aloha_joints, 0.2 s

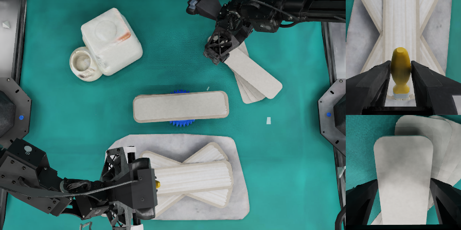R joints -30 20 18 1 54 12, 186 -141 33, -3 -4 -100, 74 -67 1, 55. L joints -31 4 20 35 40 -60, -169 46 174, 7 -61 -79, -99 -12 0, 20. Camera -153 3 811, 20 0 -98, 1 -100 0
[-0.548, 0.063, 0.352, 0.615, 0.704, -1.043, 0.28, -0.528, 0.345, 0.307, 0.010, 0.946, 0.217, 0.78]

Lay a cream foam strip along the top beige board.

[-0.548, 0.063, 0.351, 0.615, 0.704, -1.043, 0.11, -0.528, 0.315, 0.285, 0.007, 0.965, 0.218, 0.62]
